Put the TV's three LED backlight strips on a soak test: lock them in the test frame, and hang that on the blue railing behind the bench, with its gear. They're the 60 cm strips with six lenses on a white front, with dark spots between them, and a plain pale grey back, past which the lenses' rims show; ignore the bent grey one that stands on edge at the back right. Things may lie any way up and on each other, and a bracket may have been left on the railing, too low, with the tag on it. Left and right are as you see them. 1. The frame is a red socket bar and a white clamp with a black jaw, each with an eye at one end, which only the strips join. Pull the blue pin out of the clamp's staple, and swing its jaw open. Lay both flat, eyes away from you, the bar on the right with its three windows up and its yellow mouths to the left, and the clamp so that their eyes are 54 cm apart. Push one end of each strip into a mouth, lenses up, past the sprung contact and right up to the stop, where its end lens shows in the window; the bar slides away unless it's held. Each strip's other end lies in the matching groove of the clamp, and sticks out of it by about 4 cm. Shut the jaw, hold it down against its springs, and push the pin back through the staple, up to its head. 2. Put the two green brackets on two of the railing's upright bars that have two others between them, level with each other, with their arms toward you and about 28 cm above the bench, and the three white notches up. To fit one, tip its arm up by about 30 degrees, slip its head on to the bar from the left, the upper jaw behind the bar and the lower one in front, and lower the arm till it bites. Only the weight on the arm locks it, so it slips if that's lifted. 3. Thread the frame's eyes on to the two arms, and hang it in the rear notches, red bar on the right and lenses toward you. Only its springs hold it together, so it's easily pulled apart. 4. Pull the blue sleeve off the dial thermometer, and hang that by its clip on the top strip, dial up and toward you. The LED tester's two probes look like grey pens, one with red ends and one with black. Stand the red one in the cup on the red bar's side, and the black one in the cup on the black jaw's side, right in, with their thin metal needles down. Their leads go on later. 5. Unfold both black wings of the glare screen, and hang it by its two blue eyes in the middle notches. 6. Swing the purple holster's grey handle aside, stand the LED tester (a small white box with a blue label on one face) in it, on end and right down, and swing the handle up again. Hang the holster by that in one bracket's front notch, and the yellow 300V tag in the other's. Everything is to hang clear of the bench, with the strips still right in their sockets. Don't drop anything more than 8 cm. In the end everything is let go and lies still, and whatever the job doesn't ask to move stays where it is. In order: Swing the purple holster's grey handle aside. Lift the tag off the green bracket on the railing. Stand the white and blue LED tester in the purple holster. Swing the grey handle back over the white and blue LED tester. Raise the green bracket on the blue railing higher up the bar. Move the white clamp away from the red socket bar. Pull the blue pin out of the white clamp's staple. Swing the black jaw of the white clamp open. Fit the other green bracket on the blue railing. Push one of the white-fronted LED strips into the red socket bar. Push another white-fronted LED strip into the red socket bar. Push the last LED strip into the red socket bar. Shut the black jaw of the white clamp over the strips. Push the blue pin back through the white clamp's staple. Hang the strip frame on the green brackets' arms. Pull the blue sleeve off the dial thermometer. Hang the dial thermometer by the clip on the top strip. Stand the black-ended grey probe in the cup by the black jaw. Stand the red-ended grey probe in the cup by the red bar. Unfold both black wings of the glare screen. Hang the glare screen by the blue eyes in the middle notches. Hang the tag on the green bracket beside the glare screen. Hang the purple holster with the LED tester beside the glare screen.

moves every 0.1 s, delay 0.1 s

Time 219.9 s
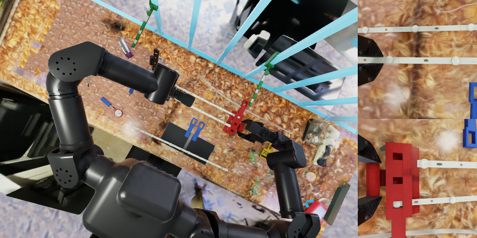C591 R584750230469594516545500589056e588650145 L482737275497600501455499411010e421627282

L500507507
L500508506
L499508505
L500507504
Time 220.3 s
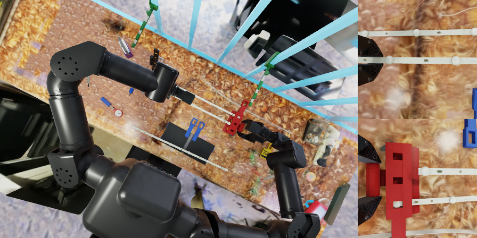C591 R584750230469594516545500589056e588650145 L482739278498600501455500411010e421628282

L499506504
L500506503
L499506503
L499505503
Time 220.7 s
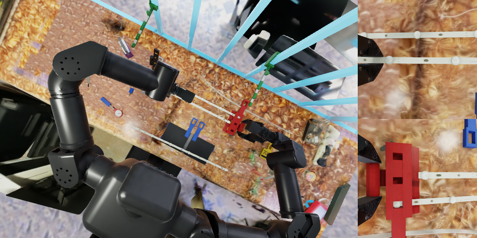C591 R584750230469594516545500589056e588650145 L483741279498600501455500411010e422629282

L500504503500501500490
L500504503
L499504502
L499504502
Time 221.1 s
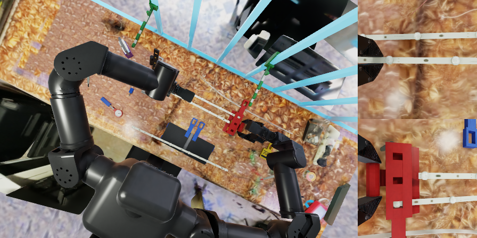C591 R584750230469594516545500589056e588650145 L483742280498600501454500411010e422630282

L500503502
L500503501
L500503501
L499504502
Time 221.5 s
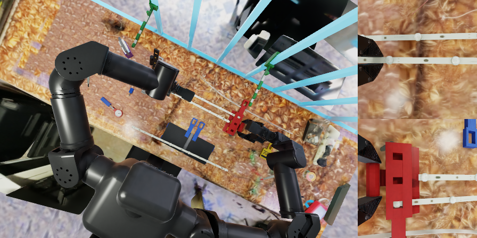C591 R584750230469594516545500589056e588650145 L483743281498600501454500411010e422630282

L499503502
L499503501
L500503502
L500503502
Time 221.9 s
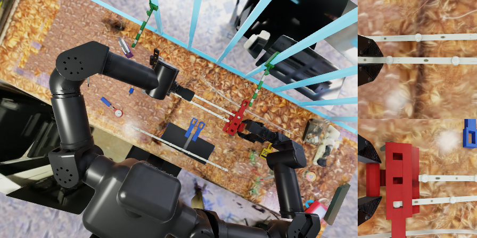C591 R584750230469594516545500589056e588650145 L483744281498600501454500411010e422631282

L500503502
L500503501
L499503501
L499502500
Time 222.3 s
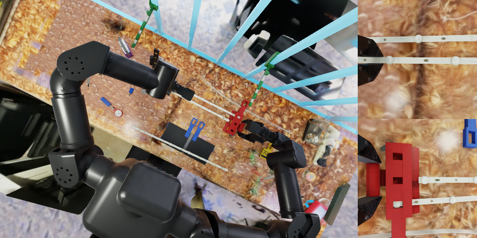C591 R584750230469594516545500589056e588650145 L483744282498600501454500411010e422631282

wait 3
L500502500
L501502499
L502502499
L502502499
